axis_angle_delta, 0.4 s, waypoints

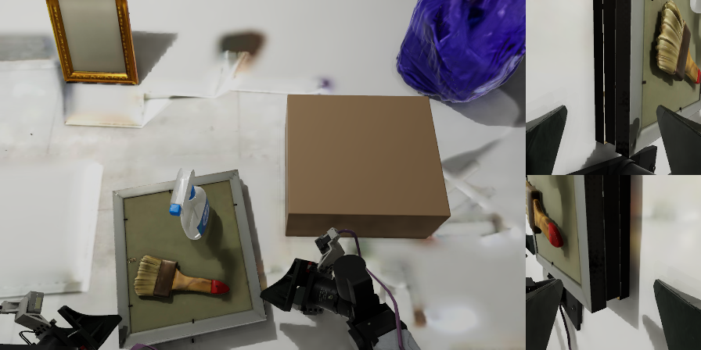R 171 -31 57, 41 76 -50, 10 -58 -81, 87. L 112 324 56, 77 -41 -49, 13 -66 74, 87. Camera 3 0 963, 44 0 -90, 0 -100 0

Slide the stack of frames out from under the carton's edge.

right position: 0.2 1.9 0.0; rotation: -0.12 0.81 0.58 0.2
left position: 0.3 -1.9 0.1; rotation: 0.90 -0.37 0.22 0.2
